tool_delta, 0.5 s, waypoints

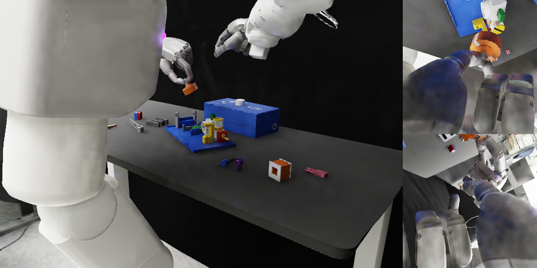R 48 73 1086, -62 72 30, -19 23 -95, 18, tips -39 -86 193, -36 -109 192, -19 -80 97, 0 -82 92, 20 -87 81. L -50 161 1067, 40 89 -23, 76 -46 -46, 6, tips -37 93 190, -37 105 191, -17 78 100, 1 80 93, 21 82 84. Camera 347, 0 30 95, 100 0 0

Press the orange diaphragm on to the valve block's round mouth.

R500500500500500500501i500500500m500500500 L560572446477513478494t500500500i500500500r500500500
